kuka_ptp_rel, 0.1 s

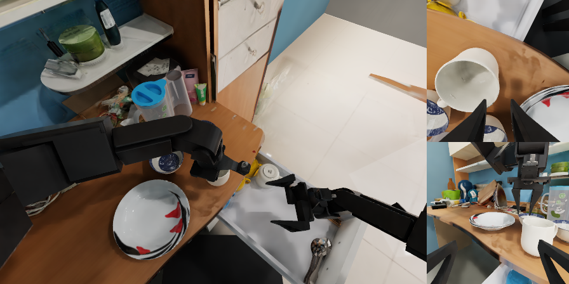R joints -14 41 61 -72 2 39 -67, 340 -126 114, 0 98 18, 100 0 0, 98. L joints 46 -23 -81 93 46 -37 -80, 419 47 121, -4 -2 -100, -96 29 3, 29. Torso joints 0. Base. Camera 218 26 646, 50 2 -86, 1 -100 -2

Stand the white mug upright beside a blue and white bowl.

R: GRIP(99.8)
L: PTP_REL {A1 1.34, A2 -3.25, A3 -0.70, A4 2.60, A5 -0.15, A6 -0.40, A7 4.06}
L: GRIP(30.1)
